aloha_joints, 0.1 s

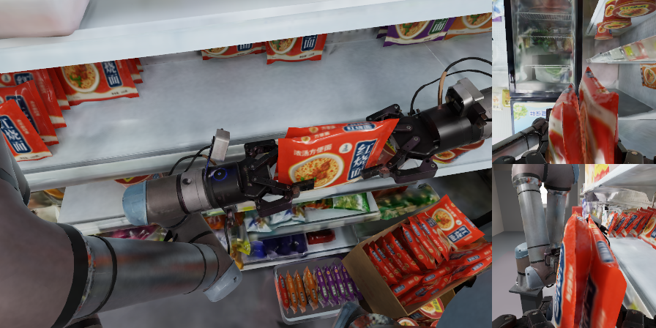R joints 58 -94 103 -37 -48 20, 361 -163 105, -20 91 -35, 98 22 0, 65. L joints 40 -72 139 -255 -117 -3, 338 -70 102, 22 -97 14, 97 22 0, 66. Camera 73 1 511, 54 7 -84, 6 -100 -4
[0.704, -1.262, 2.419, -4.445, -2.048, -0.058, 0.76, 1.015, -1.640, 1.796, -0.644, -0.831, 0.354, 0.74]

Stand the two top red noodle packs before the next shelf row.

[0.704, -1.262, 2.419, -4.445, -2.048, -0.058, 0.31, 1.015, -1.640, 1.796, -0.644, -0.831, 0.354, 0.29]
